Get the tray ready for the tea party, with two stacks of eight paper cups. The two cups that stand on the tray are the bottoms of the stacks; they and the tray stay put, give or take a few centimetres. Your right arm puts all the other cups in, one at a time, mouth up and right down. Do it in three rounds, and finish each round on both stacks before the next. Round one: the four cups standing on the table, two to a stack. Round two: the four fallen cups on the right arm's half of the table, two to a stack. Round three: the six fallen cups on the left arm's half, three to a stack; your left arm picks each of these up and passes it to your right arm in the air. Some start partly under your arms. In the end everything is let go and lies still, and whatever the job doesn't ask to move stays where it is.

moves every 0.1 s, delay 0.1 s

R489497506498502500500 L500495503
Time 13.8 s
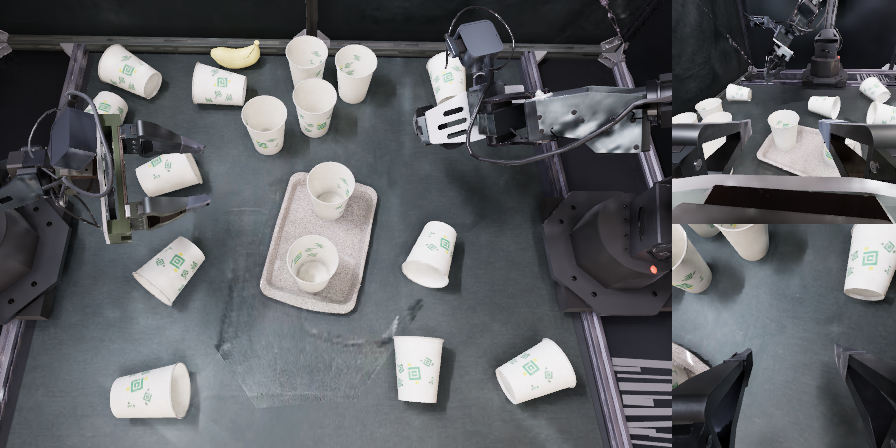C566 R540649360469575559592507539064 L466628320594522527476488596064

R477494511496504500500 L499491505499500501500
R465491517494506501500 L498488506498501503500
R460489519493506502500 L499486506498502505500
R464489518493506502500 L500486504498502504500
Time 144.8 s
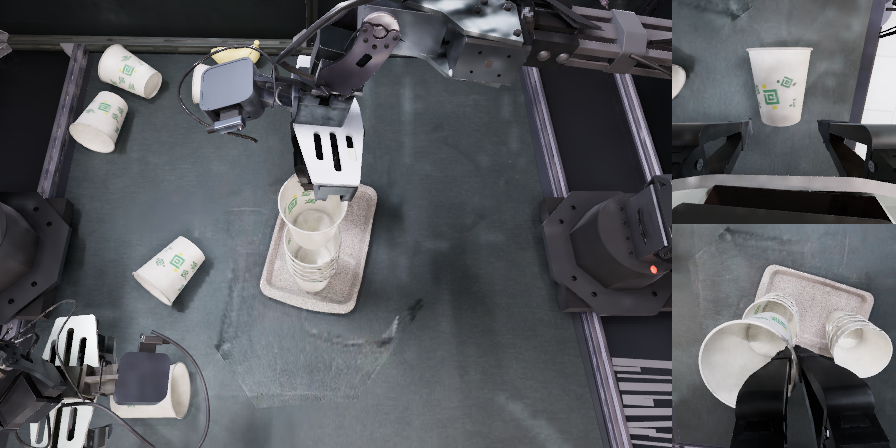C566 R494617311473595485488512599001 L437661257510600501494500600062

L503502501
L502501501
hold
hold
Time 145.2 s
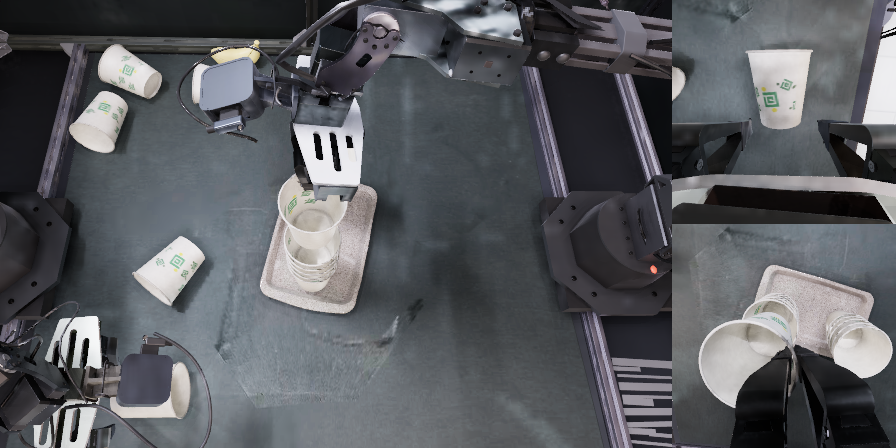C566 R494617311473595485488512599001 L437661257510599502494499600062

hold
R501508500498500499500 L499510502501499501500
R503516500497500498500 L499520504502499502500
R503523500497500498500 L498526504502500502500
R501523500 L499527504
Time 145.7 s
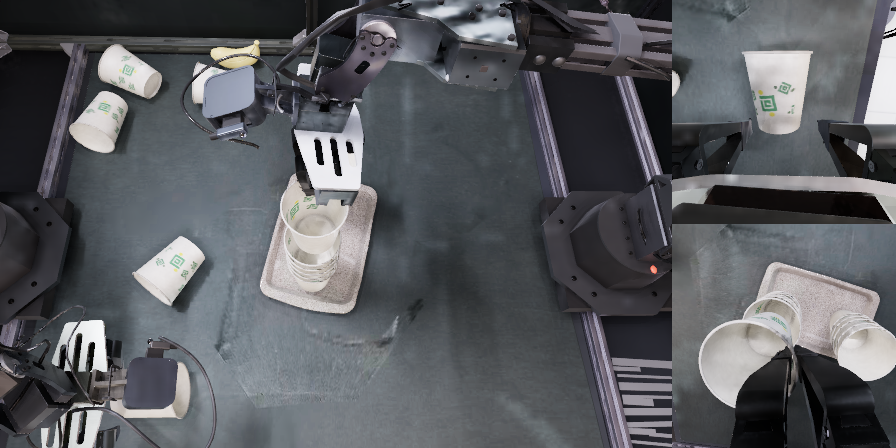C566 R494623310475595483488514598001 L438667256510600502494498600062

R500523499 L500525505
R499522500 L500522505
R498521499 L500516503500499500500
R498520499500500501500 L500513503
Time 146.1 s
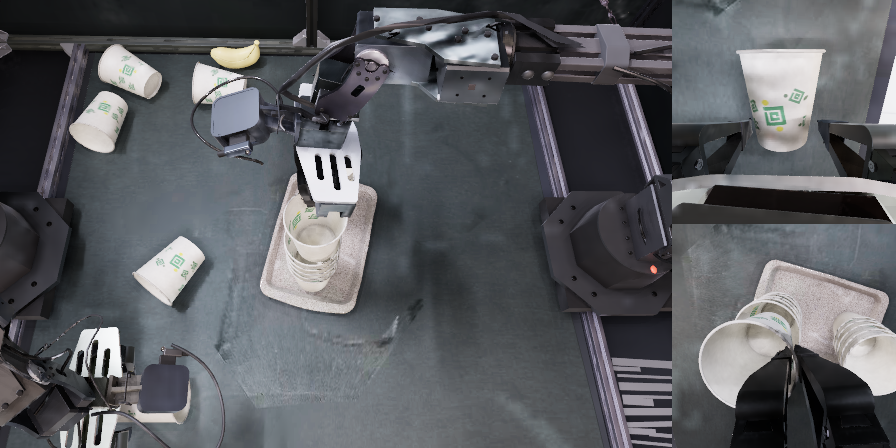C566 R494630310474595483488515598001 L439673256510599502494499600062

R499516500 L499508503
R499514499 L498505505
R498511500 L497503505500499500484
R497509499500500501500 L497503506500499501484
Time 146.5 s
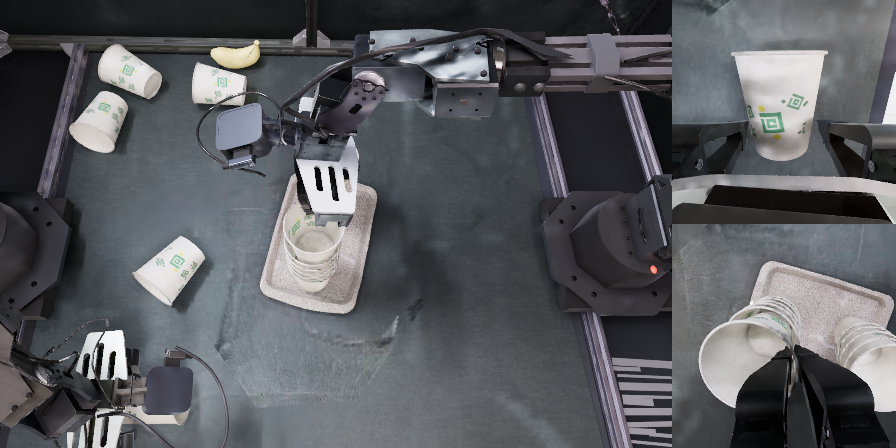C566 R494634311473595483488514598001 L439674255511599502494499600056

R499505499 L497502505500499501491
R499503499 L497502506501499501492
R500501500499500500525 L498493504500499500492
R500500499499500500525 L501483501499500499492
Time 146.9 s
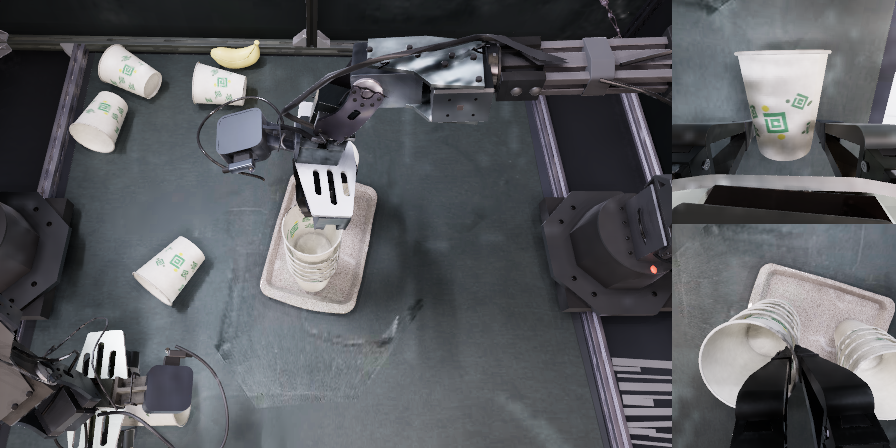C566 R493635310473595483488514598008 L439674256510599502494499600056

R499500499500499500517 L507470499498500496490
L513461496497499493490
L514467494498500493490
R498490500500500501505 L519473497499499489490
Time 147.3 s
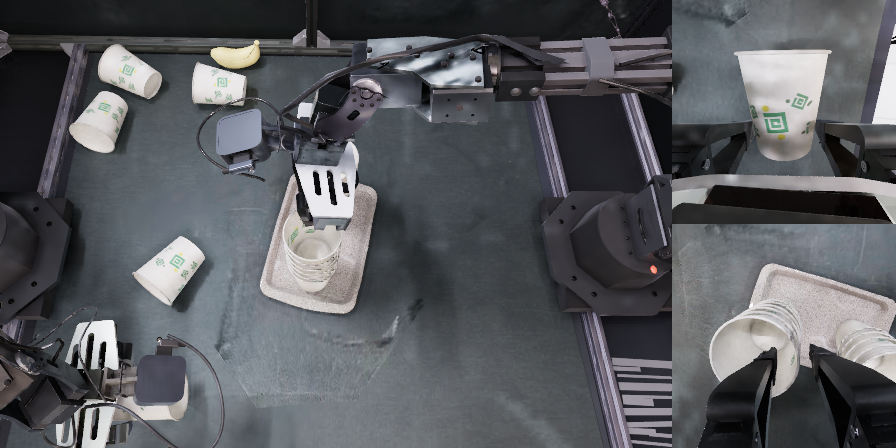C566 R493635310473595482487515598025 L441665257514599501493500600056

R496482500500500502505 L526474499500498485490
R494465498500500504500 L535471499499497480490
R493452496500500506500 L541468497498497477490
R500453484497500508500 L540467495498498477490
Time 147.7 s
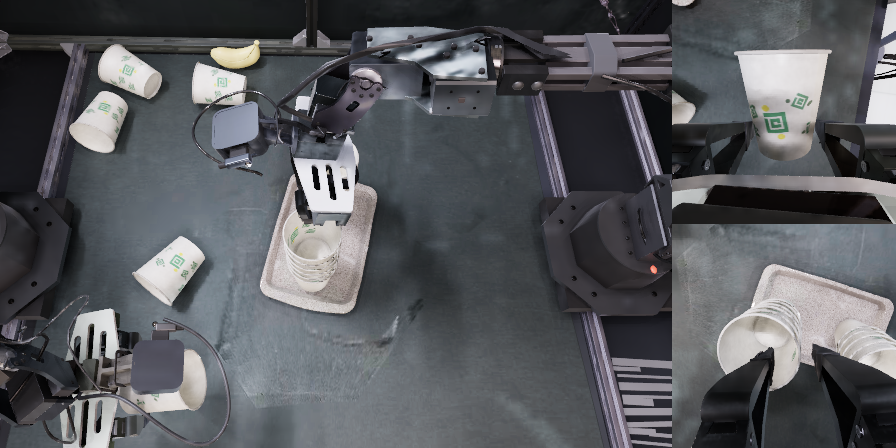C566 R493627310472594482487515598029 L453656260536593504485501599056

R507459473495500510500 L537469495498499479490
R508467469495500509500 L530473495499500483490
R506471460493500512500 L534471496498500481490
R504470455491501516500 L539466497498499478490
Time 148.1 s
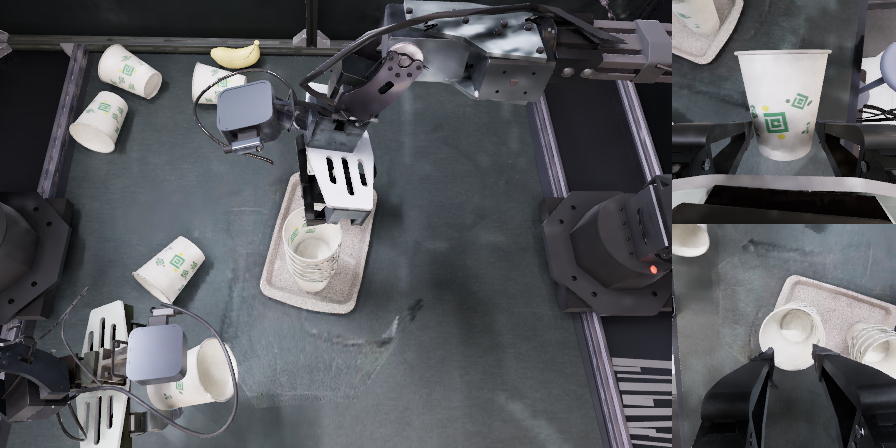C566 R495618301463590477485519597029 L462650260552585506483504599056

R502469454490501518500 L541464498498499477490
R502471455490501517500 L539465499498499478490
R502478465492501513500 L533470500498499482490
R497480470492503514500 L532469500499499482490
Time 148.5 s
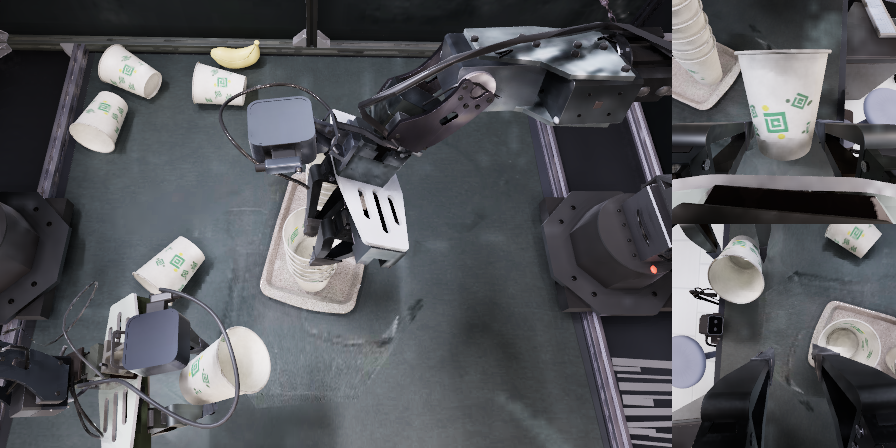C566 R495609287447578468482526595029 L474640262570571506482509598056

R493481474492503514500 L532469500499499482490
R492482477493503513500 L530472501499499484490
R496488485496502508500 L525475500500500487490
R499492492498501504500 L520477499500501490490
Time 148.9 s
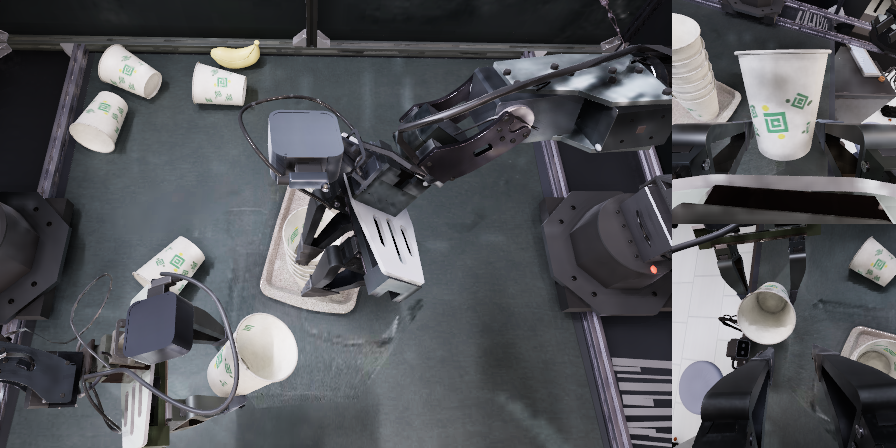C566 R493605280436568464481531593029 L482633263581558507481514597056

R500495497 L516478497500501492490
R500496498 L513481498499500493490
R501496498 L511484498499500494490
R501496498 L510485498499500495490
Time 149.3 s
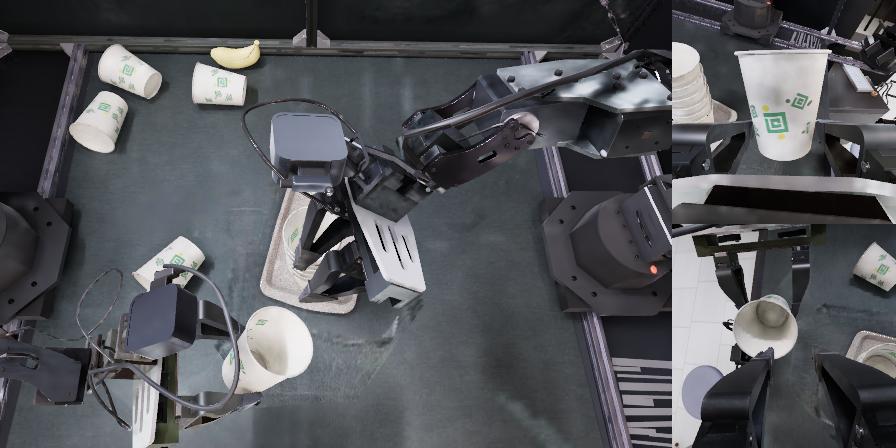C566 R493604279435567464481531593029 L486628263585553507483515597056

R501496498 L509485498500500495490
L509485498500500495490
L509485498499500495490
L508488498499500496490
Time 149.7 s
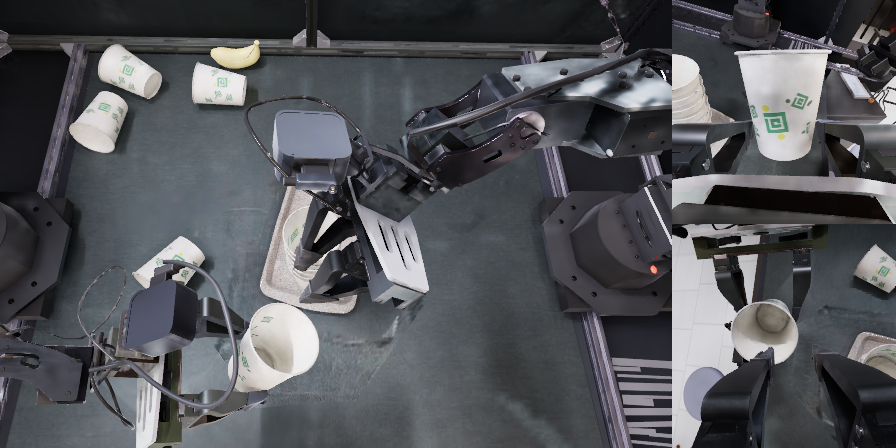C566 R493604279435567464481532593029 L487626264586550507483516597056

L506490498
L505491497
L504491497
L504491497
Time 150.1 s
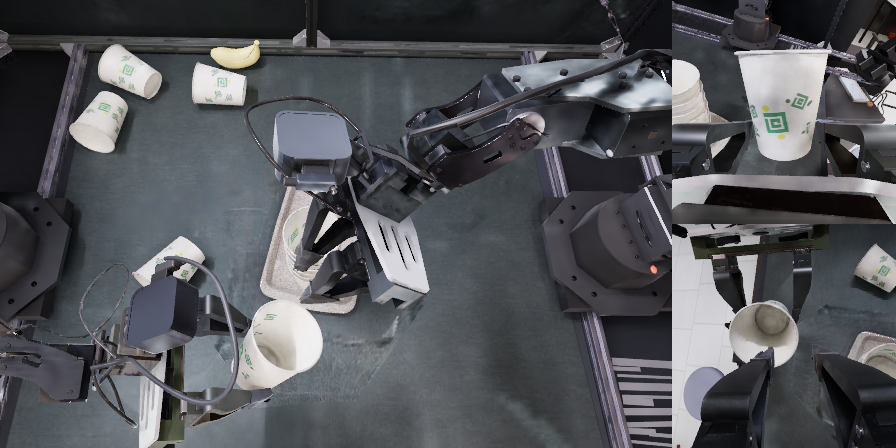C566 R493604279435567464481532593029 L488625264587549507483516597056

L504492497
L503495498
L501497499
hold
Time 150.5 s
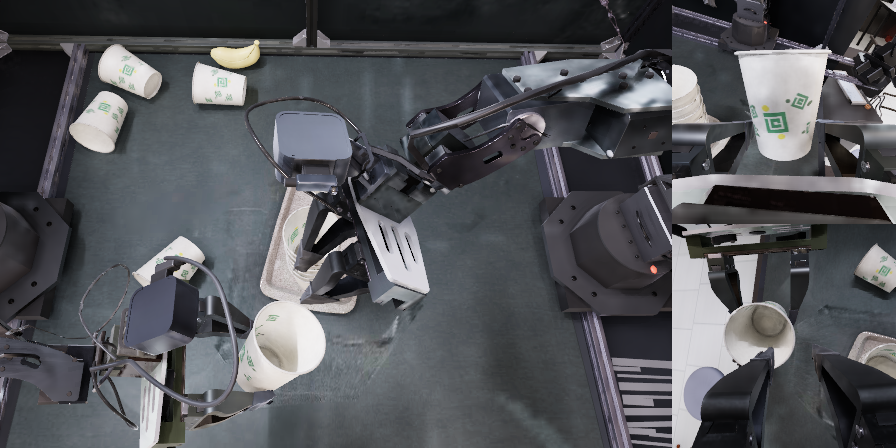C566 R493604279435567464481532593029 L489623263588548507484517597056

hold
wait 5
R497510498500500499500
R494517496499499499500
R490524492
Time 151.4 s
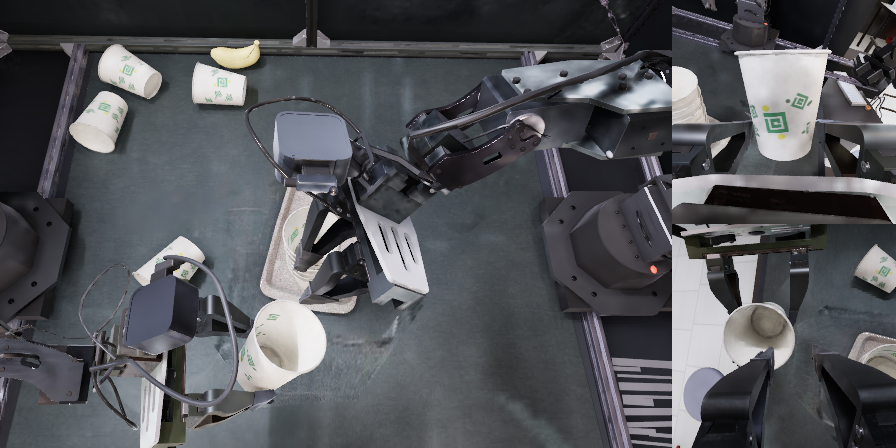C566 R493605278435566463481532593029 L489623263588548507483517597056

R487526491498499499500
R487525489
R487523491
R489520493500499500500
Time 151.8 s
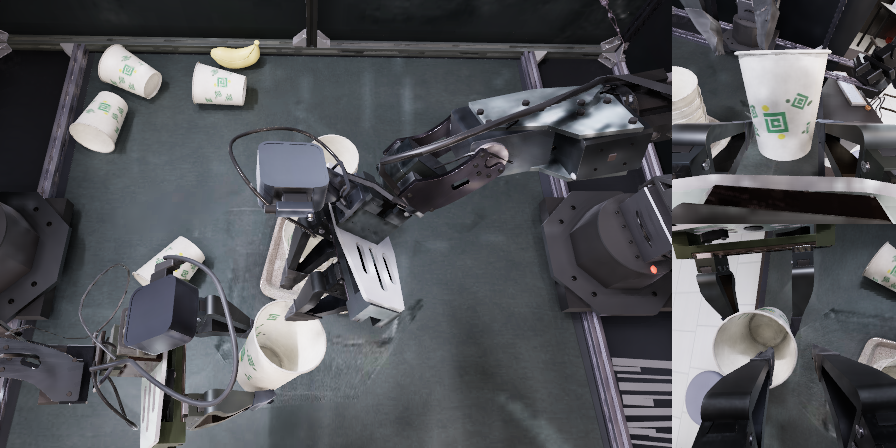C566 R489611275435565462480534592029 L489623263588548507483517597056

R490517495
R493511498
R496507499
R498505499
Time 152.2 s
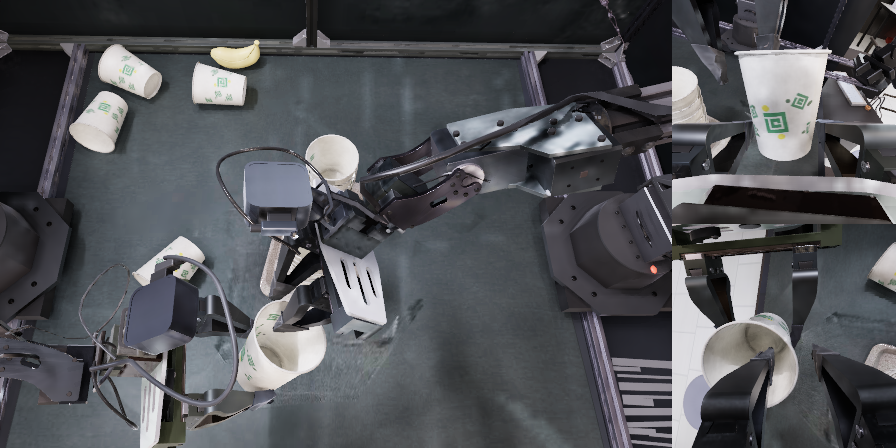C566 R487615274435565461480534592029 L489623263588548507483517597056

R498504499
R498504498501499500471
R498502499500500500471
R499502500500500500484
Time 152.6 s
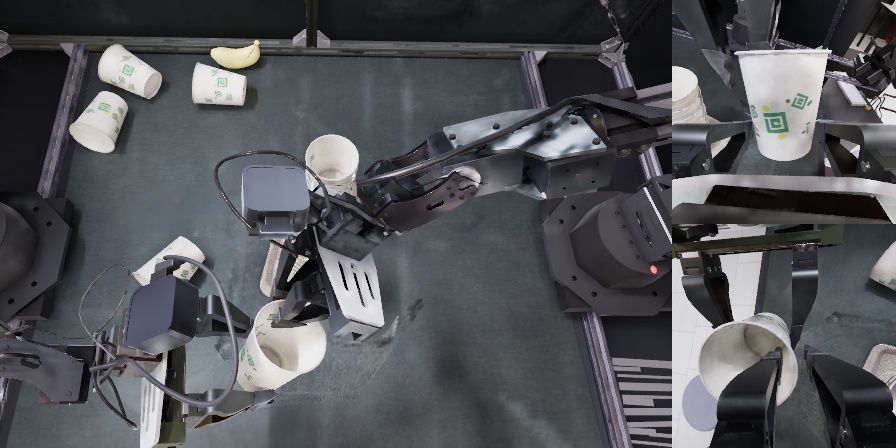C566 R486615274435565461480534592002 L489623263588548507483517597056

hold
hold
hold
L500500500500500500514
L500499500500500500508
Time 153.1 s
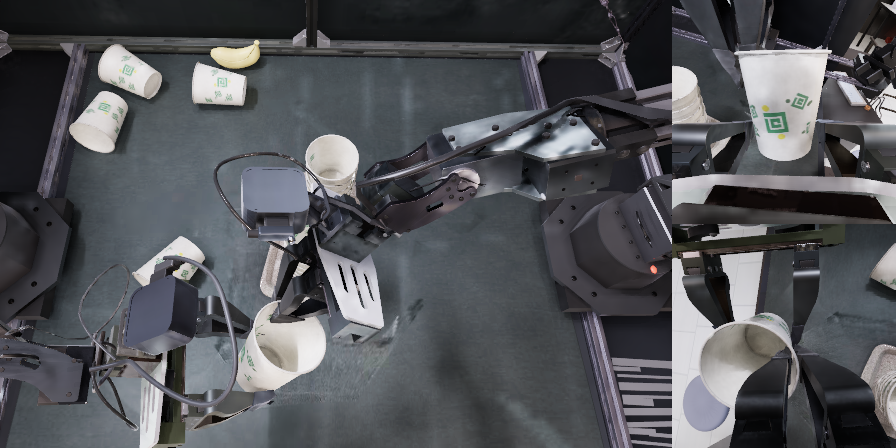C566 R486615274435565461479534592002 L489623263588548507483517597059

L500500500500500500506
hold
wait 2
L492494497500501500500
L484489497500502499500
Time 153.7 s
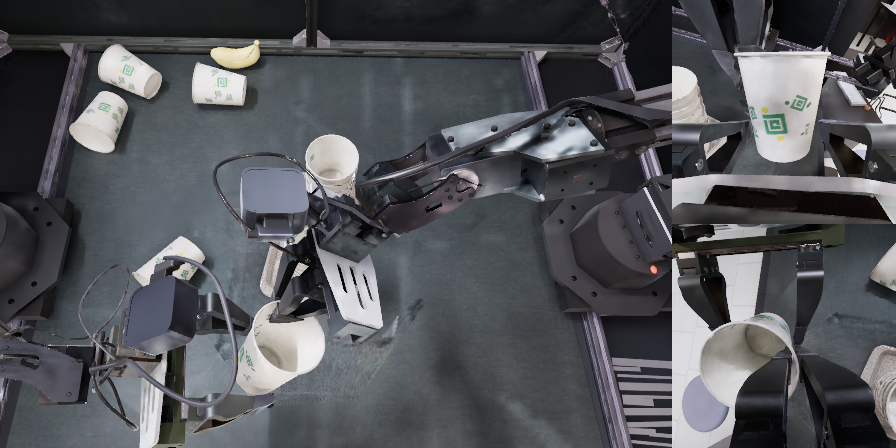C566 R486616274435565461479534592002 L489623263588548507483517597062

L472483496499502499500
L464482495
L466486495499502501500
R506498505500501499500 L468498509498497506500
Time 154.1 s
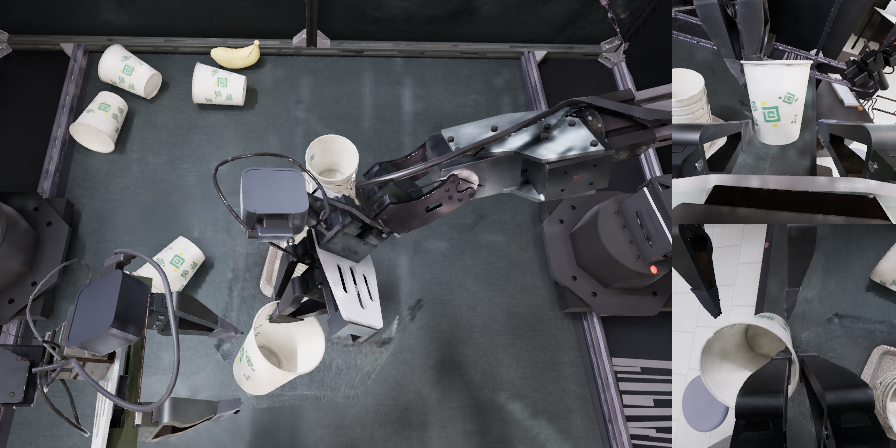C566 R486616274435565461479534592001 L479615261589546504486519597062

R511495510500502497500 L469510522497492511500
R510495509500502498500 L479511521498493509500
R512490519500505496500 L483518521497492512500
R515489529500508494500 L484526525497491516500
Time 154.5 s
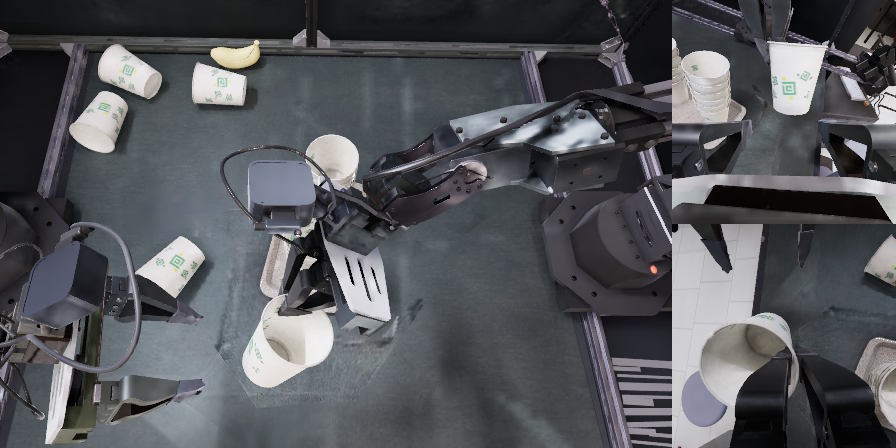C566 R490615278437569464484534593001 L471618267581558509474522594062

R513489525500507495500 L487522522498492513500
R509489529501508496500 L490521523498492512500
R508488533501509495500 L490523523497492513500
R508485536501510494500 L491524525497491513500
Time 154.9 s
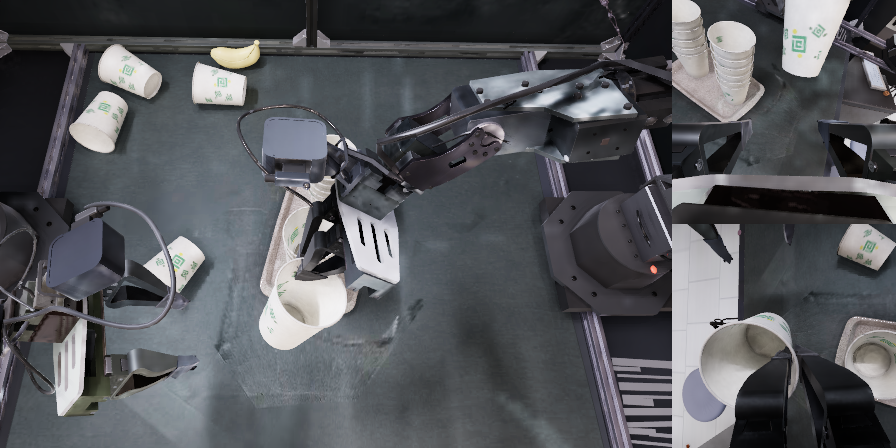C566 R493614287439573470494534594001 L468624274572568513464521591062

R506483541501511494500 L491525526497490513500
R507483541501511494500 L490526526497491514500
R507484539502511494500 L490526524497492514500
R508486540502511494500 L489526524497491514500
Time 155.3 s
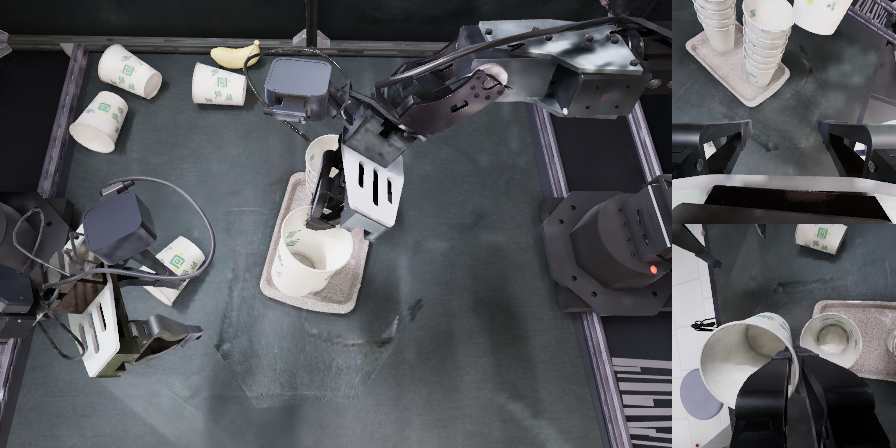C566 R495610303444581480512531594001 L466632283558579517450519584062

R508488541502511494500 L487527524497491514500
R508491540502511494500 L488526522497492514500
R508496540502512493500 L487527522496492514500
R508499541502512492500 L486527523496491514500
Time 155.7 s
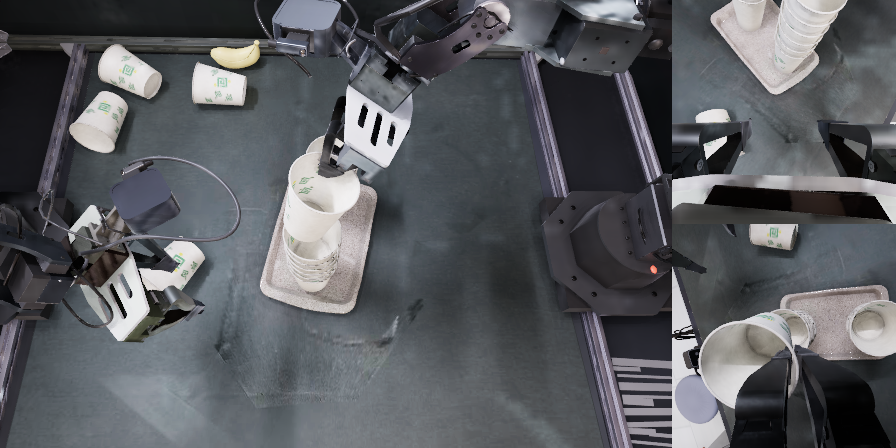C566 R498608315448585489525527593001 L463638290546587518441516579062

R508502539502511492500 L486526522496491514500
R508508539502511491500 L484527522496491514500
R508513538502512490500 L484527522495491514500
R508515536502511490500 L485525521495492514500
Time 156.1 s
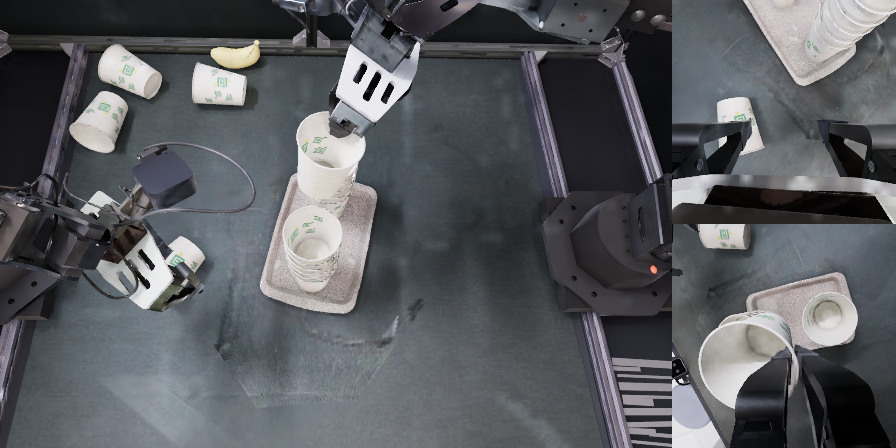C566 R501613330459591498541520589001 L458646298529594516430510571062

R508515533502510491500 L484525522495491514500
R507511528502509493500 L484524520496492514500
R505510523502508494500 L484522518496493513500
R504507517502506495500 L487518514497494510500
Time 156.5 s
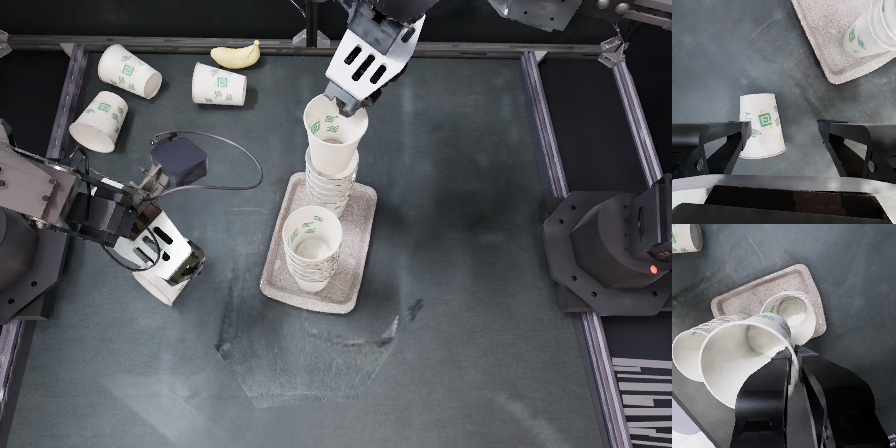C566 R504617338467594504550514585001 L455652304516598513424504565062

R501503510501504497500 L489517509497496508500
R500500506 L489517506497498507500
R499498504 L490515504497498506500
R499498503 L491514504498498505500
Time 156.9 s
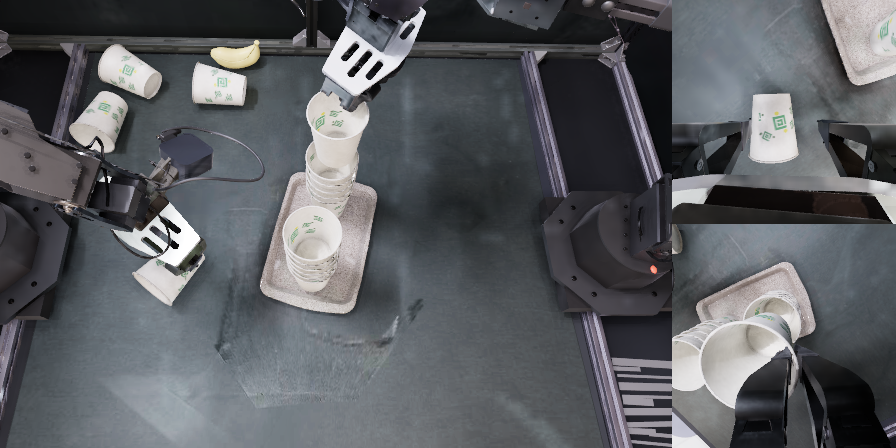C566 R504619340470595505553512584001 L453656307509599510421501562062

R498498503 L491513503498498504500
R498497503 L492513503498498505500
R499499502 L491513503498498505500
L492511502498499504500
